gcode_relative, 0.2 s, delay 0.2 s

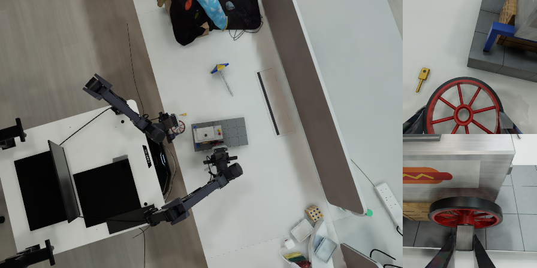R 427 -69 81, 12 79 -60, 99 -16 -2, 18. L 258 102 60, 70 -5 -71, 3 -99 10, 75. Camera 334 -94 1469, 3 9 -100, 95 -30 0

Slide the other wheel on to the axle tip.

T1 G91 G1 X-0.1 Y-0.3 Z-0.6 A0.0 B0.0 C0.0 S0.0
T2 G91 G1 X46.7 Y24.3 Z6.0 A-14.8 B12.5 C7.0 S34.5
